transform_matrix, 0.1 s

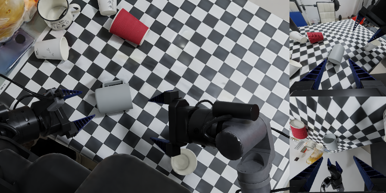R 263 41 149, -13 65 -75, -79 -52 -32, 103. L 204 222 146, 73 -46 -50, -48 -87 9, 76. Camera 151 0 1094, 16 10 -98, 51 -86 0
right matrix: 0.600 -0.790 -0.128 0.263 -0.551 -0.523 0.651 0.041 -0.581 -0.320 -0.749 0.149; gripper: 0.103
left matrix: 0.482 -0.481 0.733 0.204 -0.173 -0.872 -0.459 0.222 0.859 0.094 -0.503 0.146; gripper: 0.076

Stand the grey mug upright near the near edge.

right matrix: 0.699 -0.703 -0.134 0.279 -0.463 -0.587 0.664 0.093 -0.545 -0.402 -0.735 0.134
left matrix: 0.490 -0.474 0.732 0.201 -0.169 -0.875 -0.454 0.224 0.855 0.098 -0.509 0.146; gripper: 0.075
